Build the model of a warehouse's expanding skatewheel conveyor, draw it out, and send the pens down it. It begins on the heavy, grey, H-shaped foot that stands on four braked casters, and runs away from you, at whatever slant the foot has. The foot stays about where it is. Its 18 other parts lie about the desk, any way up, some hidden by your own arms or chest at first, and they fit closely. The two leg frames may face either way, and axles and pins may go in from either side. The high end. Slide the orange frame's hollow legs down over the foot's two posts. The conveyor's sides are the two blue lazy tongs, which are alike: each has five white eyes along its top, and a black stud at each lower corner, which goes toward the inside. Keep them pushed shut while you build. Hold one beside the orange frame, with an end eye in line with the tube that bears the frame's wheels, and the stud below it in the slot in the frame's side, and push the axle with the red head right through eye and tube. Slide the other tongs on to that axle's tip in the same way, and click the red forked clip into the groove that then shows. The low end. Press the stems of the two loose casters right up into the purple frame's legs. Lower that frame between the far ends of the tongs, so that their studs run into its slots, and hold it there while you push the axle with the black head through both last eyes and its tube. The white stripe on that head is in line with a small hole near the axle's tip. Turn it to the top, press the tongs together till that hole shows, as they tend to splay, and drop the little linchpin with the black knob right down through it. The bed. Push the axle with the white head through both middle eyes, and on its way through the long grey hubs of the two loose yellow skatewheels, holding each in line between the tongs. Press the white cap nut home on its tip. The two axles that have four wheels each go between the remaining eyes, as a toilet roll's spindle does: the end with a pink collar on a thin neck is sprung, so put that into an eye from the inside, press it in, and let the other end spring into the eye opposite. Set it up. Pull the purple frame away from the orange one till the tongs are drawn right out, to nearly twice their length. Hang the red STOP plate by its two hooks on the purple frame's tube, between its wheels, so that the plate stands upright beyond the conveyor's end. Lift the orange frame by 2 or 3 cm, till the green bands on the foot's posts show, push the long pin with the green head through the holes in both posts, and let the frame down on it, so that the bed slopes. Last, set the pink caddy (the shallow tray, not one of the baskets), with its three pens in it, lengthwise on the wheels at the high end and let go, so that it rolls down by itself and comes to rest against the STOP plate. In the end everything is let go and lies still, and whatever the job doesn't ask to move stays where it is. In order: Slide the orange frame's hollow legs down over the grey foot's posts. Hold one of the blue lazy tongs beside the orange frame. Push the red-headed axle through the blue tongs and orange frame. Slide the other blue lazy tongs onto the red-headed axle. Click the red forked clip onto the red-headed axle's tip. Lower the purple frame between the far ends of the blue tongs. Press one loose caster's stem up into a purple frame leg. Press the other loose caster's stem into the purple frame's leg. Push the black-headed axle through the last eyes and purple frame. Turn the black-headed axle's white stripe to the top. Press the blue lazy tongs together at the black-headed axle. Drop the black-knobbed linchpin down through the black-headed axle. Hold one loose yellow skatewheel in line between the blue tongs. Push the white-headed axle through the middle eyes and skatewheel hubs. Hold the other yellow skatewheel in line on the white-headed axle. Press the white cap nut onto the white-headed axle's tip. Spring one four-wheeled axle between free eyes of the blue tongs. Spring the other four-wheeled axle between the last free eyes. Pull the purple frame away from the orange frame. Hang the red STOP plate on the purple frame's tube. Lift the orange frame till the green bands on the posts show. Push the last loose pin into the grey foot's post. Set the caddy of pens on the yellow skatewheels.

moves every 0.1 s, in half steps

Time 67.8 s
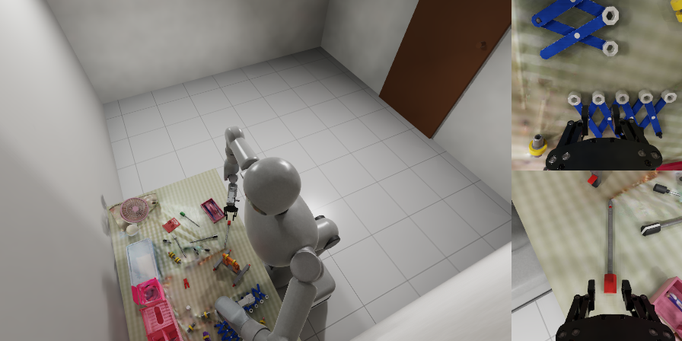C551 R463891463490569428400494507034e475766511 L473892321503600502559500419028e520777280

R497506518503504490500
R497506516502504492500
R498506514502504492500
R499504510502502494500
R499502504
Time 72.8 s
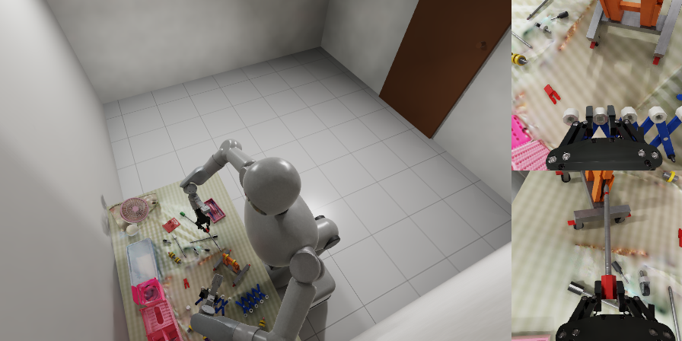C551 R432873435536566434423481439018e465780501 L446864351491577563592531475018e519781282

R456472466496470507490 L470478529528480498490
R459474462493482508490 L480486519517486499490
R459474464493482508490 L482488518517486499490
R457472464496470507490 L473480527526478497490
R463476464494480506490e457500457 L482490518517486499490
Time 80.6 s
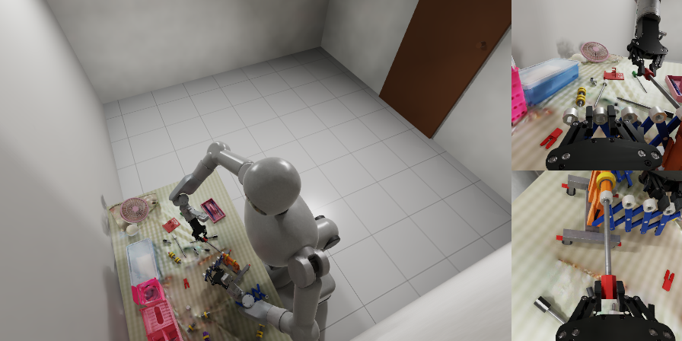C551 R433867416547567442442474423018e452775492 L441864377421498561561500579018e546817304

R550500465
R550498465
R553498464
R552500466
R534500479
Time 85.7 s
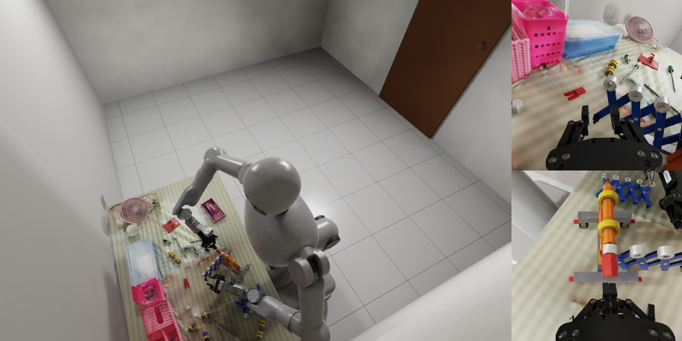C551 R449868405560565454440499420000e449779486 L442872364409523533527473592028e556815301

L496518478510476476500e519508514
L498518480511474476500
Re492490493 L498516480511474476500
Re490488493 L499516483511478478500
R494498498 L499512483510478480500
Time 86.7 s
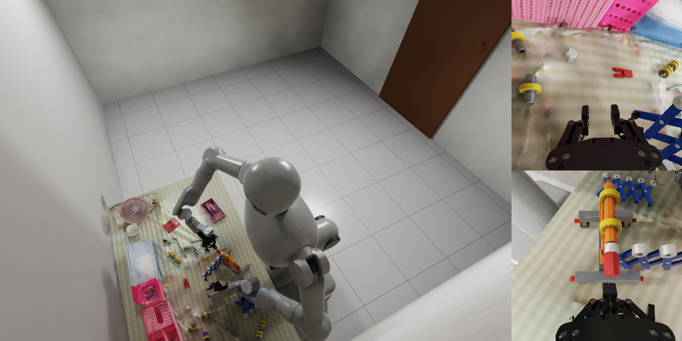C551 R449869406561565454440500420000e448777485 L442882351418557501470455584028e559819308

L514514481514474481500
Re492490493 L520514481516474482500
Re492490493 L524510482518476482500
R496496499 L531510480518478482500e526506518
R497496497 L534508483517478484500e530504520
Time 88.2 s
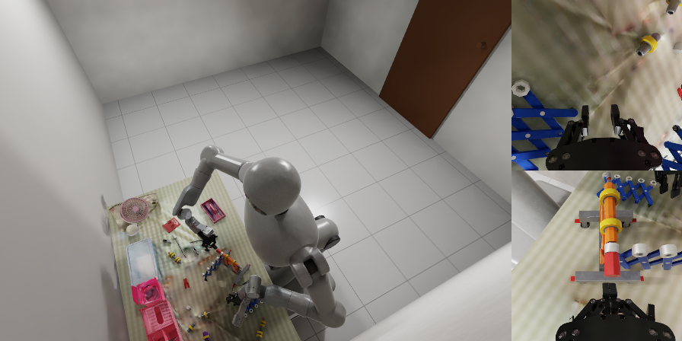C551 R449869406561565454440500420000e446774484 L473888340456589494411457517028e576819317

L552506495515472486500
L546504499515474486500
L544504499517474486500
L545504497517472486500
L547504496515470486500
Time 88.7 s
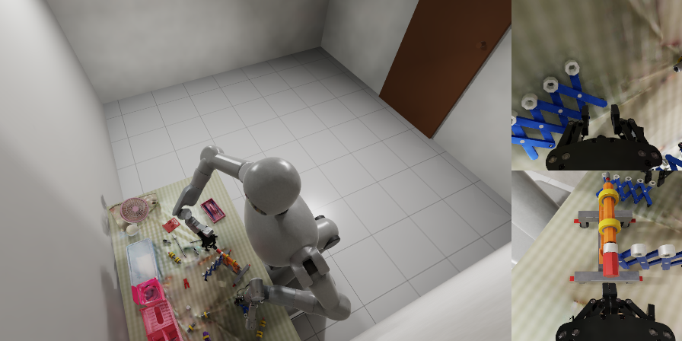C551 R449869405560565454440499420000e446774484 L485890339469595498406469488028e581819322

L547504498517470486500
L544504499517472486500
L543504496514474488500
L540504498514474488500e514490494
L542504498514472488500e514490490
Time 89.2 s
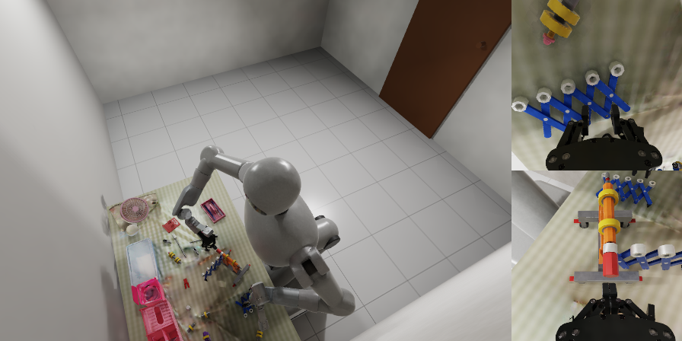C551 R449868405560565454440499420000e446774484 L495890339480598505410484460028e586817325

Re494492494 L538502493512476489500
Re494490494 L533504495512480489500
L526504496509482492500
L515502498504490495500e503492478
L514502502504492495500e502490467
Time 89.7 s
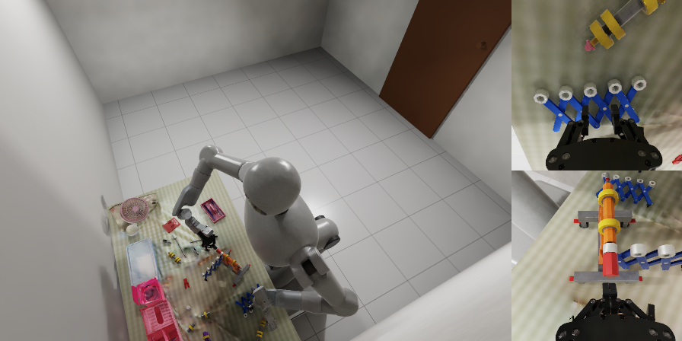C551 R449868405560565454440499420000e445773483 L502891339486598511417494445028e589815323

L512500495503494497500
L516500496505492497500
L518502497504490495500
L518502497504490493500e502488473
L513500500506492495500e500488466
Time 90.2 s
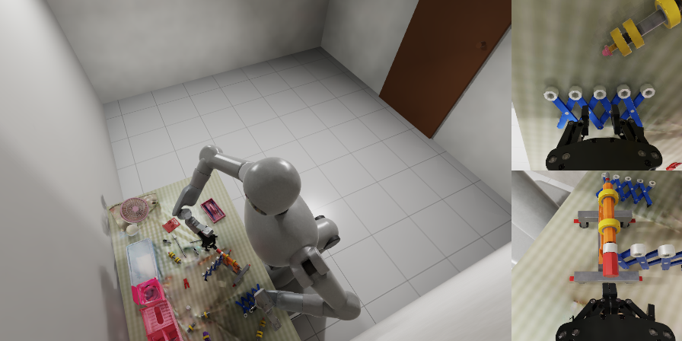C551 R449868405560565454440499420000e445773483 L505891339489598515421500438028e589814320

L507500492
hold
hold
hold
L499518502
L497532503
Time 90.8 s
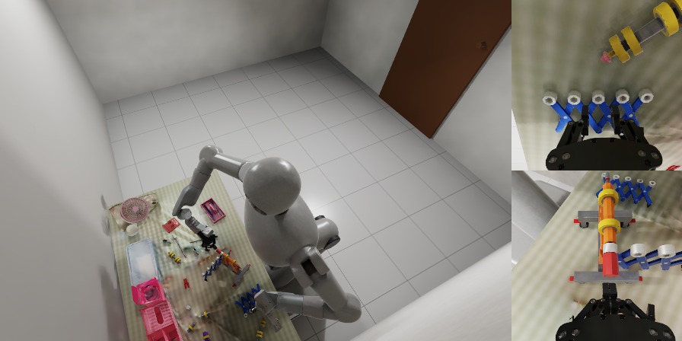C551 R449868405560565454440499420000e445773483 L505893338489598514422500438028e589813318

L499532504
L499526504
L499522504
L499518504
L497516503
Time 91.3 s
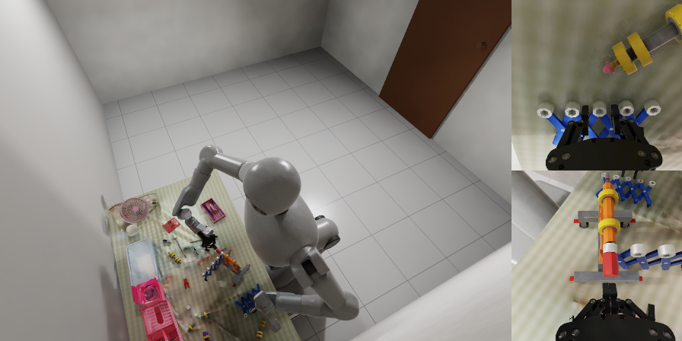C551 R449868405560565454440499420000e445773483 L505899338489598514422500438028e588815320

L499512502
L499512504
L499514504
L499514504
L499510502500498500472
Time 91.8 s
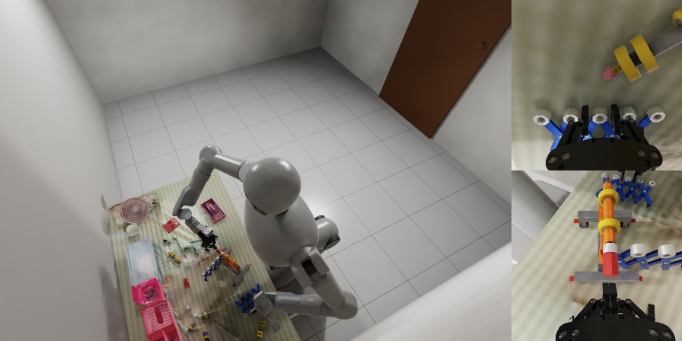C551 R449868405560565454440499420000e445773483 L505902339489598514422500438023e587815321

L499504502500498500472
L501502502500500500483
L502502501500500500483
L502502501500500500483
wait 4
L501476502499502502490
L499452502500504506490
L493454502499508516490
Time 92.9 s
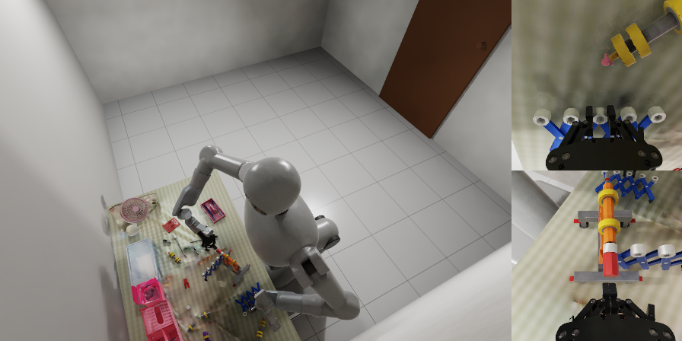C551 R449868405560565454440499420000e445773483 L504896339484598514421496439018e590814321

L492470500497510522490
L497480503499510523490
L497484503499512523490
L497486503498514527490e546470527
L495486503499514529490e546470533
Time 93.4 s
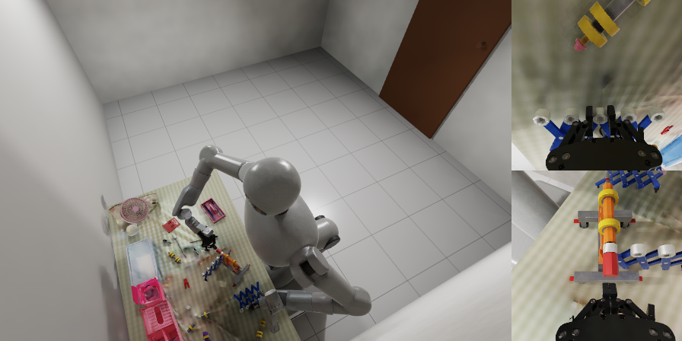C551 R449868405560565454440499420000e445773483 L500891340463591516418475449018e600807323

L498488506500512527490
L496488505498512529490
L497488503498512529490
L499492502498512527490e525474514
L498490501495514530490e523478515
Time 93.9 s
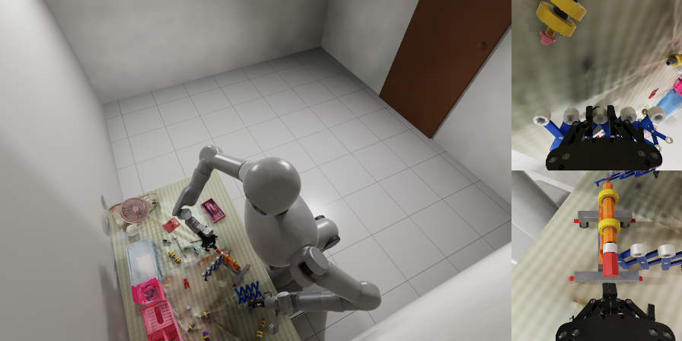C551 R449868405560565454440499420000e445773483 L497887341440577520423451460018e607800325

L495488503494514532490
L496490505493514529490
L496492501491512529490
L495490503493512529490
L496492505494512527490
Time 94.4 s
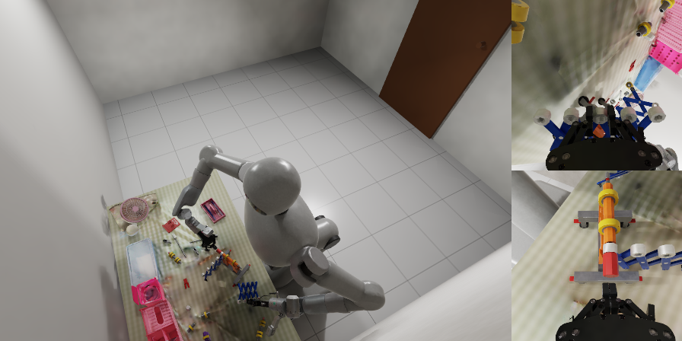C551 R449868405560565454440499420000e445773483 L494882342422558524437427472018e609797324

L492490506489512528490
L488488505488512532490
L488488505489512530490
L490492505487510528490
L488488507485510529490
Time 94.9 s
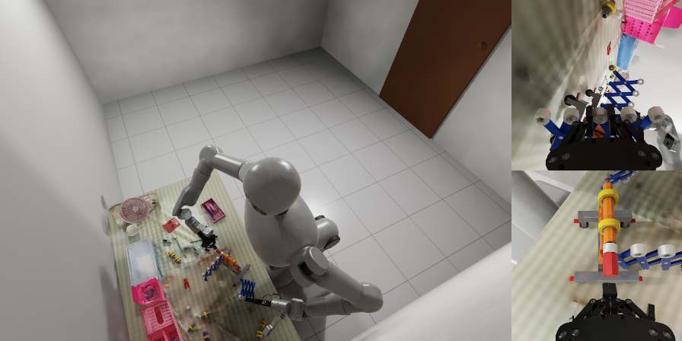C551 R449868405560565454440499420000e445773483 L491879343411537527459410488018e607799323

L486488506483510528490
L484488504480510525490
L484488504480510525490
L484488505478512525490e485520508
L484490505477512522490e485520508
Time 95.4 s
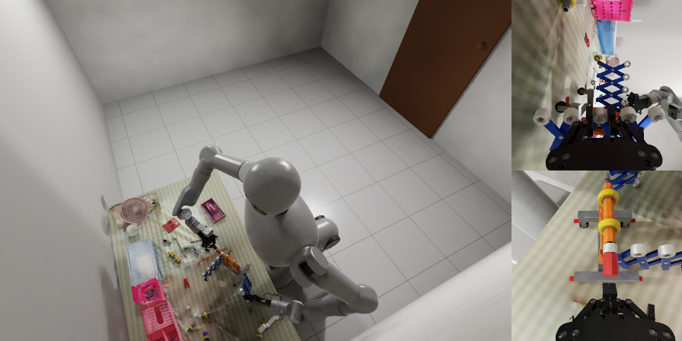C551 R449868405560565454440499420000e445773483 L488875345408521532481402509018e604803323

L482488503477508522490
L484490504475510522490
L487490509475512522490
L486490506475512522490
L485490508473512519490
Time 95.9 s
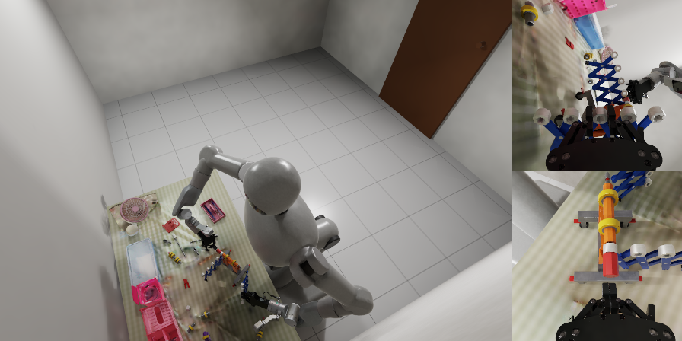C551 R449868405560565454440499420000e445773483 L485872347408511537502406533018e600806323

L485490508473512519490
L487490509473514519490
L487492509473514519490
L487492509473512519490
L489492509471510518490
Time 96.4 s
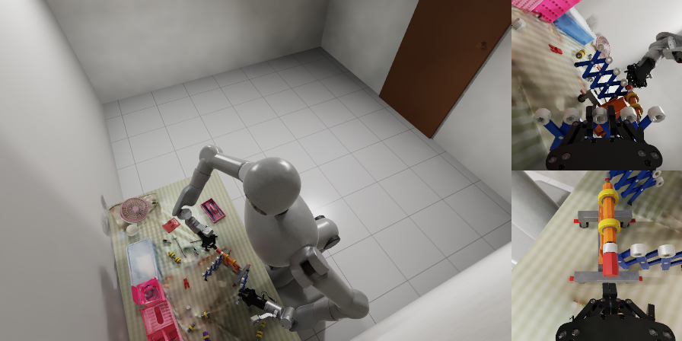C551 R449868405560565454440499420000e445773483 L482870350411506546523419554018e596809320

L490492512471510518490
L490492512471510518490
L490492512471510518490
L490494512472510517490
L490494512472508517490
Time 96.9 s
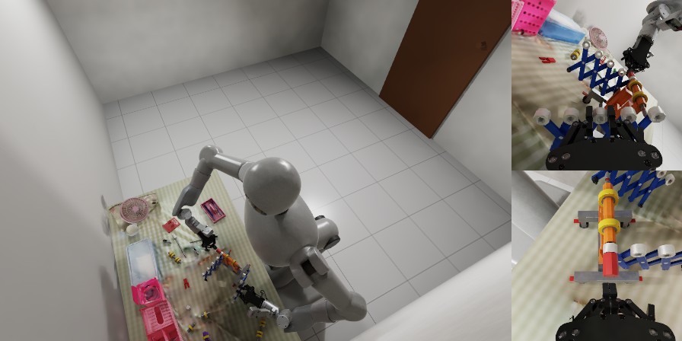C551 R449868405560565454440499420000e445773483 L481869354415505553540441570018e594810319

L490490514471508518490
L489488515471508520490
L490488514469508520490
L490490514469508518490
L490488514472508517490
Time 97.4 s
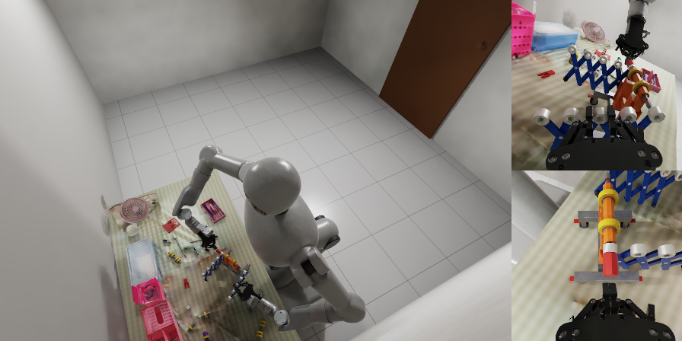C551 R449868405560565454440499420000e445773483 L479867358419507558553470579018e593811318

L490490514474506515490
L492490512476506516490
L493490510482504511490
L493490510482504511490
L495492511479504513490
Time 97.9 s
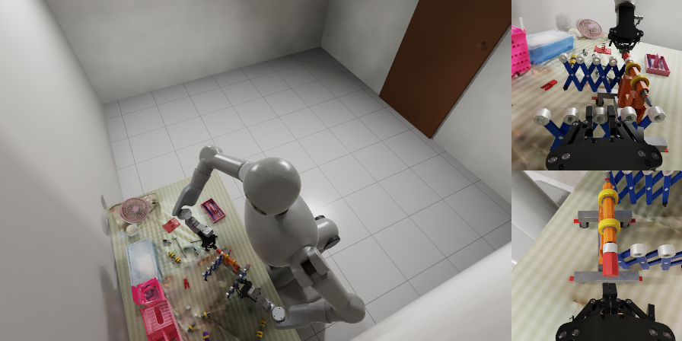C551 R449868405560565454440499420000e445773483 L478866361421510560560493580018e592811318

L495492509482504511490
L496492505491502508490
L496494501e501504511
L496498499
hold
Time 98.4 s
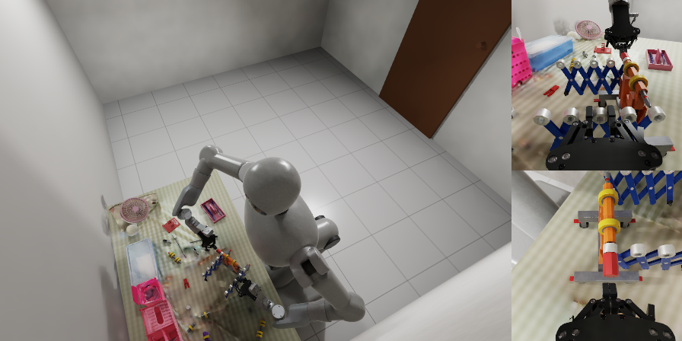C551 R449868405560565454440499420000e445773483 L477865362421510561561500579018e593811319

hold
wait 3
L494500498502500499490
L490498497505500497490
L492496498
L496498501
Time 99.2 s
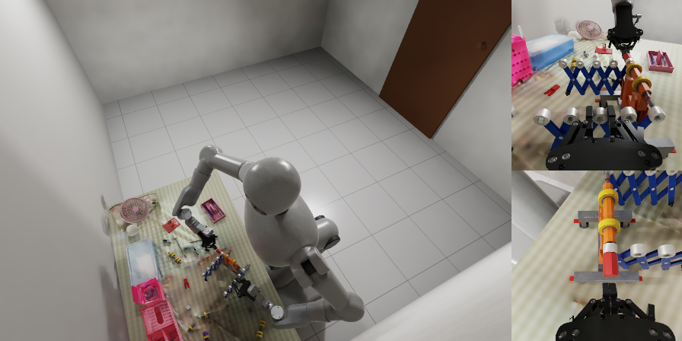C551 R449868405560565454440499420000e445773483 L476865361421510560560498580018e592811319

hold
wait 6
R509500492 L499498502
R518500482 L499498504
R515500486 L499498504
R507500496 L499496502
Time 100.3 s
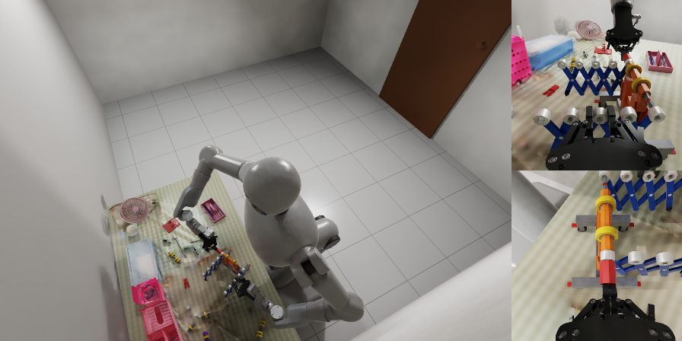C551 R451868403560565454440499420000e445773483 L476865362421510561561498579018e592812319

L494498505
L489498509
L484498512
L482498511
L484498512
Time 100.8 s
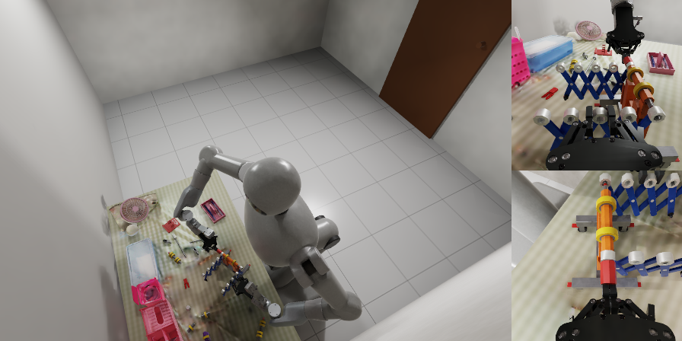C551 R451868403560565454440499420000e445773483 L473865364421510561561498579018e590813320

L486498510
L489498509
L492498506
L492500506
L489500507
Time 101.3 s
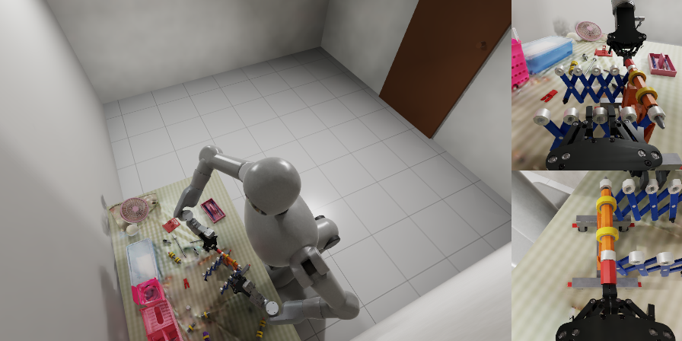C551 R451868403560565454440499420000e445773483 L470865366421510561561498579018e589815321

L489498507
L494498505
hold
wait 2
R478506504503502503534 L500498500498500499514
R456510506507504504534 L500498500498500499511
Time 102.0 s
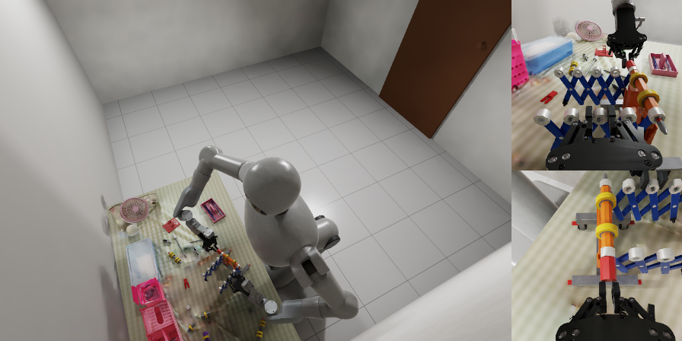C551 R449869404560566455439500420017e444773482 L469864367421510560561498580023e588815322

R445518483515510511526 L500498500500500500509
R444524456521516519507 L502504499
R466512460512510514500 L502504499
R470510462511508512500 L524502482
R455522455520514517500 L546500466
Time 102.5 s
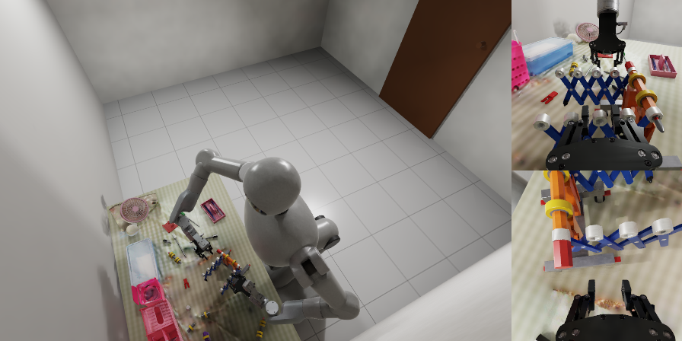C551 R438875396546580461430505429033e441774476 L471864365421510560561498580027e589814321

R466514460513510512500 L538500470
R466514460513510512500 L516502488
R452524458521514519500 L503498497
R468512461512508514500
R468512461513510512500
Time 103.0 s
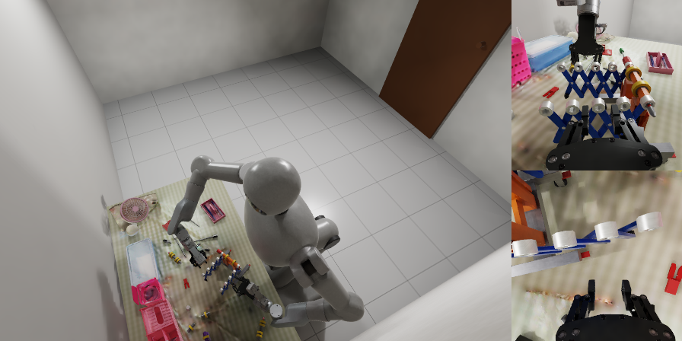C551 R430880387532590469422506437033e437775466 L475864363421510560561498580027e592812319

R452524458520516517500
R469514459513508512500e494516452
R468514461515508513500e497518449
R457522456521516515500
R473514458514510510500
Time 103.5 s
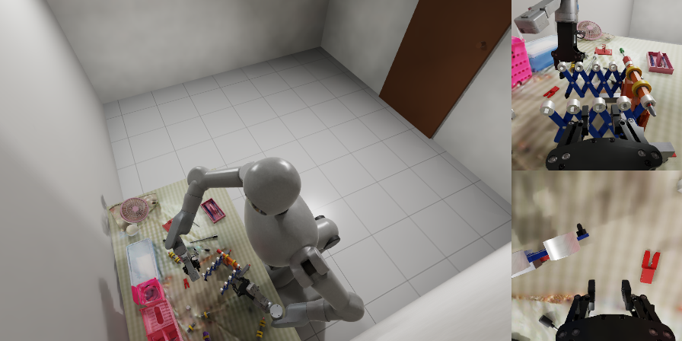C551 R420885378517597482415505447033e436779451 L475864362421511560561498580027e592812319

R472514462511508512500
R462518466514512515500
R472518462515510513500
R484510478508506507500
R487508481507504504500
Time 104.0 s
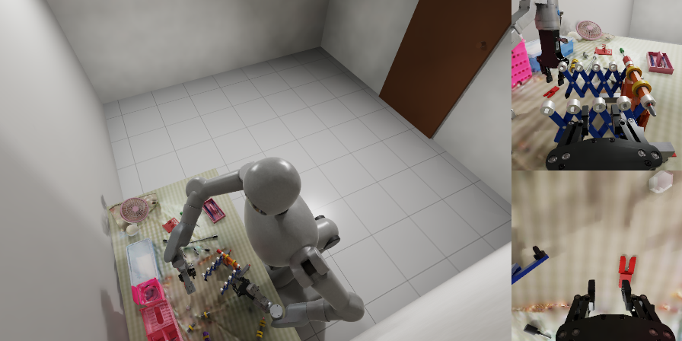C551 R414889371507599491411502454033e436781438 L475864362421511560561498580027e592812319

R482510484508506507500
R486508479508504507500
R488508486507504504500
R489506488505504504500
R490506491505504504500
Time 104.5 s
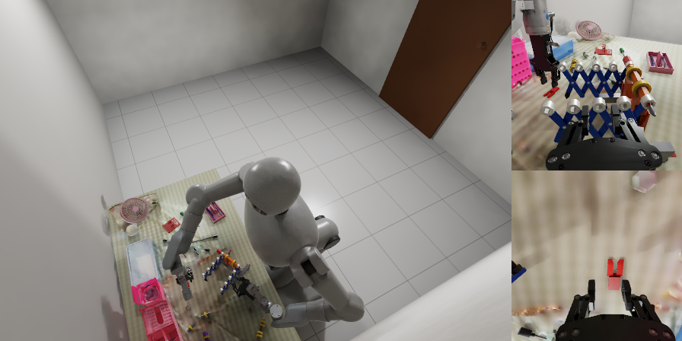C551 R410891368502600497409501458033e438783430 L475864362421511560561498580027e592812319

R490506491505504504500
R491506489505504504500
R492504491
R495502494
hold
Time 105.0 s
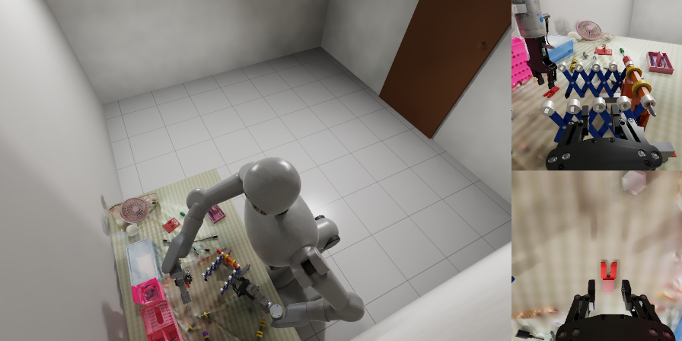C551 R409892366501600500408500460033e440784425 L475864362421511560561498580027e592812319

hold
hold
R498516501
R498530501
R499530504
R499524502
